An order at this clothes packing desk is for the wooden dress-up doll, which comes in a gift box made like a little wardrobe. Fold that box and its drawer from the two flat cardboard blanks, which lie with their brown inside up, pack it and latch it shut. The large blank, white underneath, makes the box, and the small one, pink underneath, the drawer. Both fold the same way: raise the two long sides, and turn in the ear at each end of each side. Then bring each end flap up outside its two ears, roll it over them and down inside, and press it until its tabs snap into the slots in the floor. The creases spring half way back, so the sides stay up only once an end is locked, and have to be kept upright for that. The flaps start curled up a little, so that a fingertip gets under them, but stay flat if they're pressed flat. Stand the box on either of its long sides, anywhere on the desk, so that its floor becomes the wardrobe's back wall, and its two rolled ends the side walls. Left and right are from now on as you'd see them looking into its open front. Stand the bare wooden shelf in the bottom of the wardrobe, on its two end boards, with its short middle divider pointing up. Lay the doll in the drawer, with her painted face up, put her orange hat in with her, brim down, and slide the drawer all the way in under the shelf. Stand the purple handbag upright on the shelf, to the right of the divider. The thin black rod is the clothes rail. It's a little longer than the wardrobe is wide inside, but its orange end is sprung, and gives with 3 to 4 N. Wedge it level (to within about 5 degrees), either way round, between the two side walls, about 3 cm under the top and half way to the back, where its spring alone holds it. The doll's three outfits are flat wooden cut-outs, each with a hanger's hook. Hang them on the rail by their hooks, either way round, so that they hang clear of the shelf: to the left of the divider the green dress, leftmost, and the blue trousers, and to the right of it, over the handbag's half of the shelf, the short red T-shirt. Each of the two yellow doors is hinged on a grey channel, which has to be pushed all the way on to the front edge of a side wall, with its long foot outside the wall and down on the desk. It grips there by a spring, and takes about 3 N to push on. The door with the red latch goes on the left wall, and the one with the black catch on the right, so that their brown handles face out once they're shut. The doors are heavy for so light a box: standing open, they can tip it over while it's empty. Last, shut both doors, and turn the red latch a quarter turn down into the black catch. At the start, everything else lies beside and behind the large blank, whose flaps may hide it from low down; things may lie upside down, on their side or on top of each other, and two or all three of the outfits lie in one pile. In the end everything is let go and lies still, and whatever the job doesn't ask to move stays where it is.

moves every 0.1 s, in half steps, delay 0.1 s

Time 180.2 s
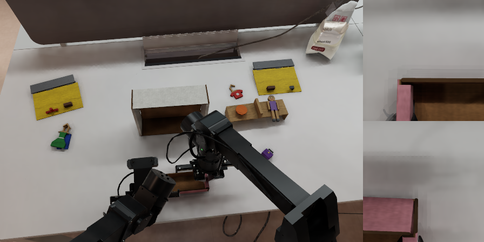C561 R516682305502599487599500513008 L472685301486584552599509512008

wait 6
R502504500498500500519 L500500500500500500519
R500504500498500500519 L500500500500500500519
R500502500500500500513 L500500500500500500514
R497492503 L498496507
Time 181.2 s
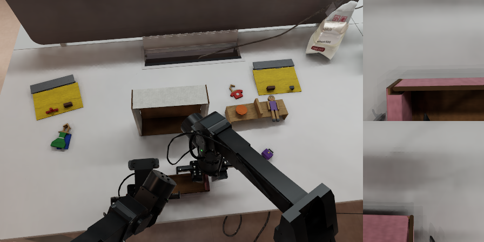C561 R517684304503599486599499512025 L473686300487585550599509510025

R497492503 L498496507
R497492503 L498496507
R497492503 L497496505
R498494500 L497496505
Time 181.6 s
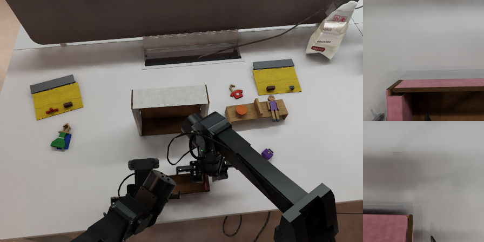C561 R517684304503599486599499512025 L473686300487585550599509510026

R498496500 L499496504
R499476502 L500478492
R499456504 L502460477
R501444504 L506446468
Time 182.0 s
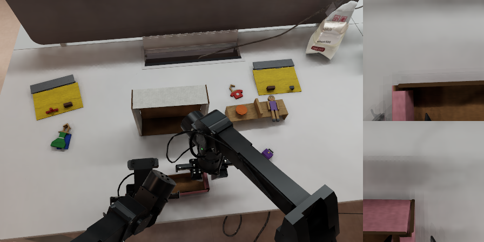C561 R516680306502599488599500512025 L473684300486585551599510511026

R504448501 L506446466
R536470505502500500505 L502468477
R566490510509502502505 L500488490
R572492523518504506500 L497498497
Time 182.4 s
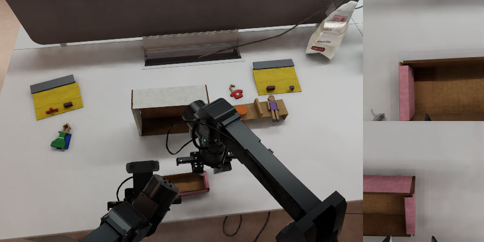C561 R519671306501599488599500513028 L474676295486585552599510510026

R564488536525504508500 L500496498
R563490536525502508500
R560492535522500507500
R562490540522502505506
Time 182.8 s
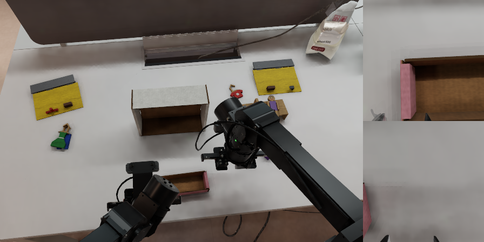C561 R533669310497600501600503509030 L474677295486585551599510510026

R561488547523502502506
R559490545521502503500
R558490550521502503500
R556490552523502501500
